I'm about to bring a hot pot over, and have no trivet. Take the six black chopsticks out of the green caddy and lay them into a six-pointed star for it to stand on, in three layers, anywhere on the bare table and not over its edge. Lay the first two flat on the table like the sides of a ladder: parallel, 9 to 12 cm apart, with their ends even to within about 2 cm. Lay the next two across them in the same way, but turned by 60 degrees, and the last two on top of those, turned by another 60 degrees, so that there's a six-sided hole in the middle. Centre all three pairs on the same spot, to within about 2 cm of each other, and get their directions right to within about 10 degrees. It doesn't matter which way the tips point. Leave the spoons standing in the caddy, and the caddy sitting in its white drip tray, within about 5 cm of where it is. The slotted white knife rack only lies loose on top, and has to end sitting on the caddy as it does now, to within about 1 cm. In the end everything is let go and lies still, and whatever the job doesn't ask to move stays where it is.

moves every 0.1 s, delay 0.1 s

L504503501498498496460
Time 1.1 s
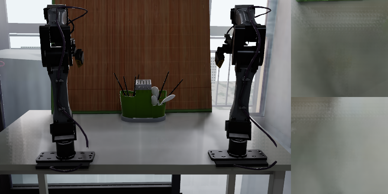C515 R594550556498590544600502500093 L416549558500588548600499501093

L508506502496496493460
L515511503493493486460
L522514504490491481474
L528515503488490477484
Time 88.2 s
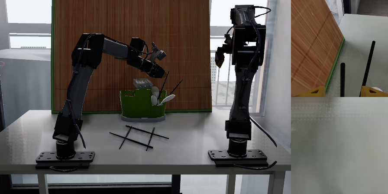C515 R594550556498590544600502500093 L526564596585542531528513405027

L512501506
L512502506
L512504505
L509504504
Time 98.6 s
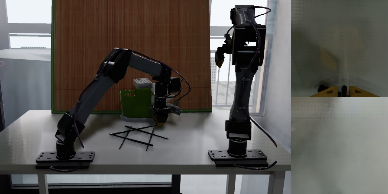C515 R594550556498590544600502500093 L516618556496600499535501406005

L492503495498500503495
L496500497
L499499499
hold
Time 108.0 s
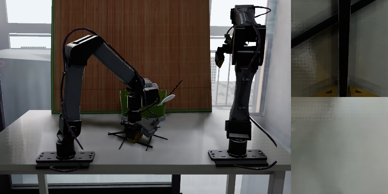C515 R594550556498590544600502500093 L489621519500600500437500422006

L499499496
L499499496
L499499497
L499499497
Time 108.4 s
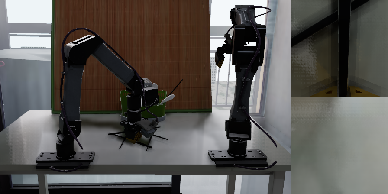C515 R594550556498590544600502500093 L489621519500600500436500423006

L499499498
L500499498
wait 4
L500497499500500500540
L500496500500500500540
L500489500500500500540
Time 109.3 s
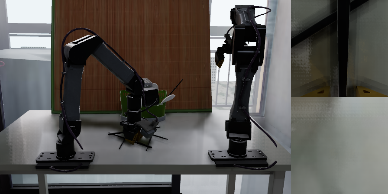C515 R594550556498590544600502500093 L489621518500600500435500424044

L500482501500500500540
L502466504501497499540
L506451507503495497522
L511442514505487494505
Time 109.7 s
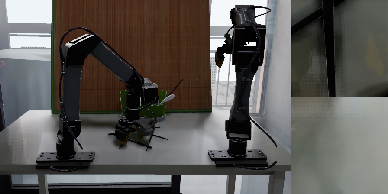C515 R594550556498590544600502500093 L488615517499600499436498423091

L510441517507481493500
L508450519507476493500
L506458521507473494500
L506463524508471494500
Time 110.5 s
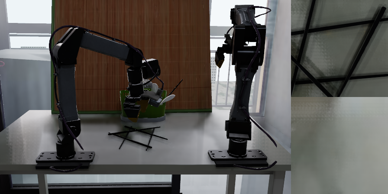C515 R594550556498590544600502500093 L495593523511599508470511405092

L509465535513469490500
L508465536513468490500
L508465536513468489500
L508466537514468489500
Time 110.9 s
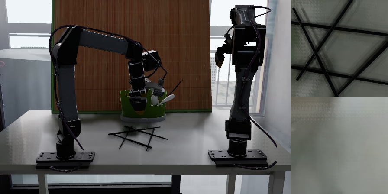C515 R594550556498590544600502500093 L497586528514597517497518402092

L508467537514468489500
L508468537514468489500
L508468538513467489500
L508471538513467490500
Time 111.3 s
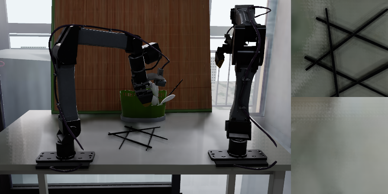C515 R594550556498590544600502500093 L500578534517594529528524407092

L508473538513467490500
L506476538513468491500
L506476538513468491500
L506475538514468490500
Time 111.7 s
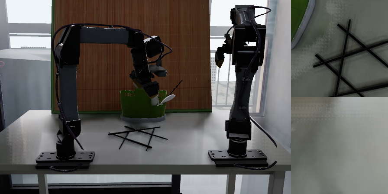C515 R594550556498590544600502500093 L502572540515591539553526419092

L506475538514468489500
L505475538514468489500
L505475538514468489500
L504476538515468489500
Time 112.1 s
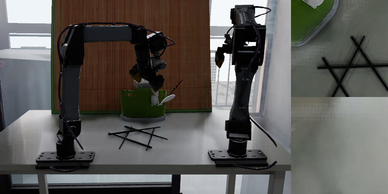C515 R594550556498590544600502500093 L504567546512587548574524438092

L502477538515468490500
L500478538515468490500
L500478538515468489500
L498480539516468489500
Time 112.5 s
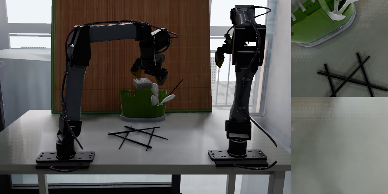C515 R594550556498590544600502500093 L505563551507583556588521458092

L496481540516467489500
L495483542516467489500
L493484544516467489500
L491490548517468489500
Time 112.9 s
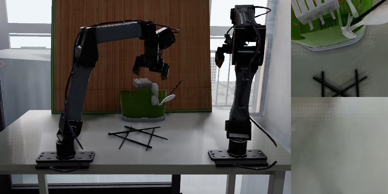C515 R594550556498590544600502500093 L506560558500578562598513483092

L489495552517469489500
L491496543515476492500
L495498542514482494500
L498498539513488495500
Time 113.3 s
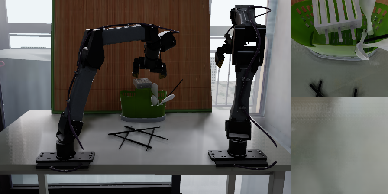C515 R594550556498590544600502500093 L503563567489575565599507508092

L499498540513490495500
L498500539512491496500
L499504535511493498500
L499506532510494500500
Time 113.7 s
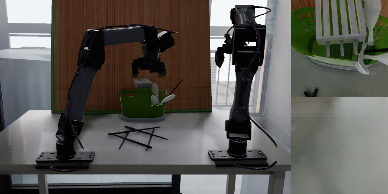C515 R594550556498590544600502500093 L503563572489574567599502513092

L500505530510494500500
L499503530509494500500
L498503530509495500500
L498504529509495501500
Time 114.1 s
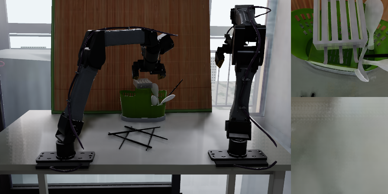C515 R594550556498590544600502500093 L503565575489573567599501515092

L498503527509495501500
L500500524509496501500
L499499522508496501500
L498499522508496502500
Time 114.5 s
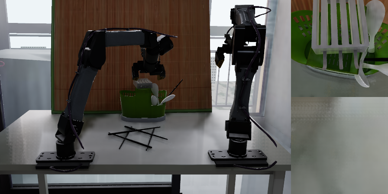C515 R594550556498590544600502500093 L503566576489573568599500515092

L498499521508496502500
L498499521508496502500
L498498519507496501500
L499496513506497501500
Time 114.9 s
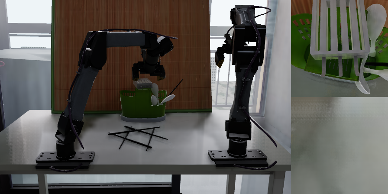C515 R594550556498590544600502500093 L502568579487571569598501517092

L500494508505498500500
L501493504503499499500
L501495502
L501496500
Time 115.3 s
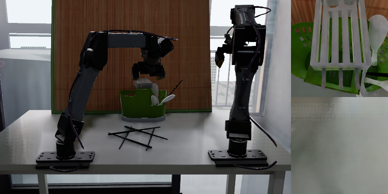C515 R594550556498590544600502500093 L502567581485568572598501519092

L501497500
L501497500
hold
hold
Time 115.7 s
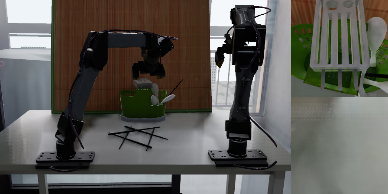C515 R594550556498590544600502500093 L502566582486567572598500519092

L500501499
L500502498
L500502498
L500502498
L500502499
L499502499
L500502499
L496509509
L493515518
L492517522499499500500
L496521521
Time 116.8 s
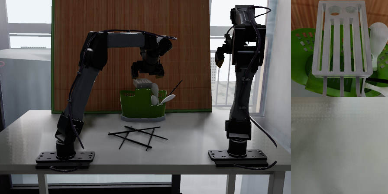C515 R594550556498590544600502500093 L499567586484567572598500522092

L501522516
L504520513499503500500
L503518511500503499500
L503515511
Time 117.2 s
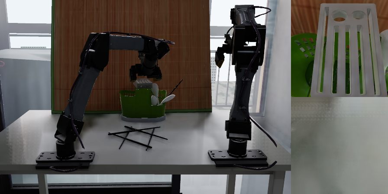C515 R594550556498590544600502500093 L498571590483567572598501522092

L503513507
L504510507
L504512507
L503513508
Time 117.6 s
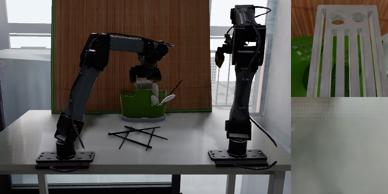C515 R594550556498590544600502500093 L498572592484567573598501521092

L501515508
L502514506
L503511503
L504509501
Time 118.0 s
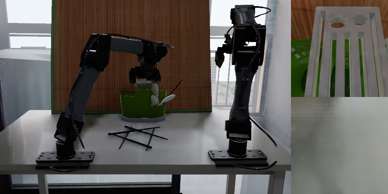C515 R594550556498590544600502500093 L498574594483567573598501521092

L504509501
L503509501
L503509500
L503507500
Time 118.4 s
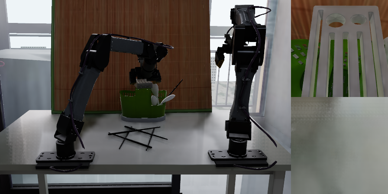C515 R594550556498590544600502500093 L498575594484567573598501521092

L502503501
hold
hold
hold
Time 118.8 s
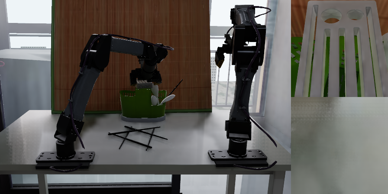C515 R594550556498590544600502500093 L499576594486567572598500520092

hold
hold
L499500499499500501475
L499500499499500501475
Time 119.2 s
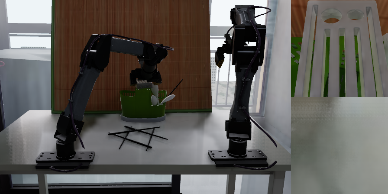C515 R594550556498590544600502500093 L499576594486567572598500520080

L500500499499500501487
L500500499499500501491
L499500499499500500491
L500500499499500501491
L499497499
L499495499
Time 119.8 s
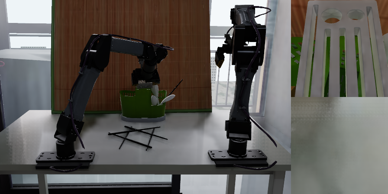C515 R594550556498590544600502500093 L499576594485567572598500520076

L499494496500502500490
L499492493500505500490
L499493488500509500490
L498493484500513500490
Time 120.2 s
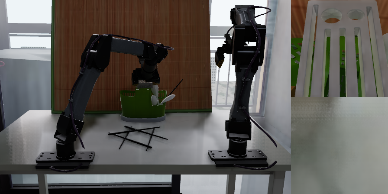C515 R594550556498590544600502500093 L499576594486567573598501518076

L499493484499512499490
L500493485499512500490
L501493486500512499490
L501493485500512499490
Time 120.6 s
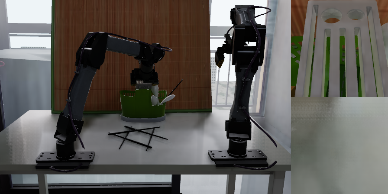C515 R594550556498590544600502500093 L498576592492567573599502510076

L501495485499511499490
L501496487500510499490
L501498489500508499490
L500500490499506499490
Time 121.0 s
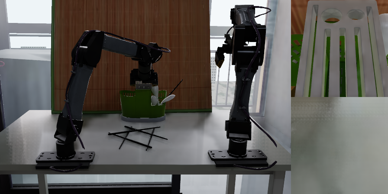C515 R594550556498590544600502500093 L499576590498567574600501501076

L499500491499504499490
L499500491499504500490
L499499491499503500490
L499499491498503500490
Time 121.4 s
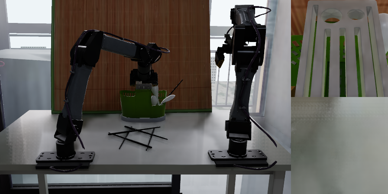C515 R594550556498590544600502500093 L499576590499566575600501501076

L499500491498503500490
L499500491498503500490
L499499492498503500490
L499499494
L499499496
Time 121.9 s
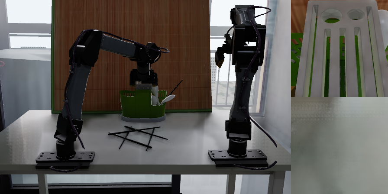C515 R594550556498590544600502500093 L499576588501567574600500498076

L499499497
L499499497
L498499498
L498500499
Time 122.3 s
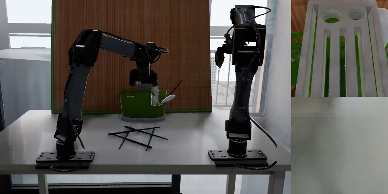C515 R594550556498590544600502500093 L498576588502568574600500498076

hold
hold
hold
L500499500500500500518
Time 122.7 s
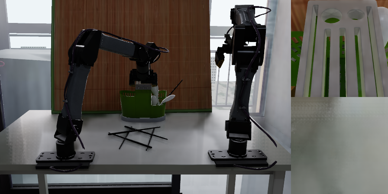C515 R594550556498590544600502500093 L498576588502568573600500497076

L500497500500500500518
L501490500501499499512
L503480502504499498500
L504468502505499497500
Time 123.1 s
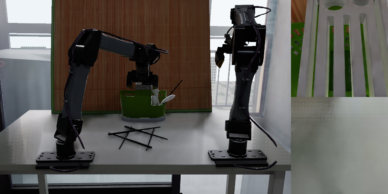C515 R594550556498590544600502500093 L497579585500571570600504497092

L505457503506498495500
L512444500508500495500
L518438496509502495500
L526446494510509498500
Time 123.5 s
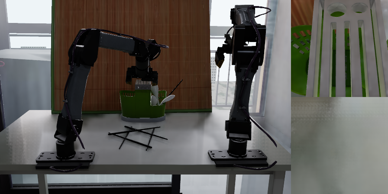C515 R594550556498590544600502500093 L497572584500572569600505495092

L529456495511515501500
L530469499512520504500
L533473502513522504500
L537474505514524502500
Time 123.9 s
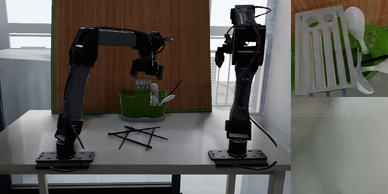C515 R594550556498590544600502500093 L505565580508570571597512477092

L540476506515525501500
L541478506516526500500
L542478507516527499500
L543477507517527498500
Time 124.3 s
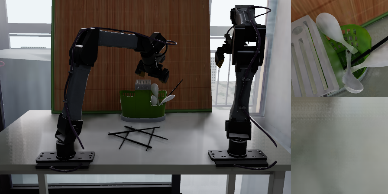C515 R594550556498590544600502500093 L512568579520569570586522454092

L545475507518527497500
L546476507518527497500
L546477506518528496500
L547480508518528496500
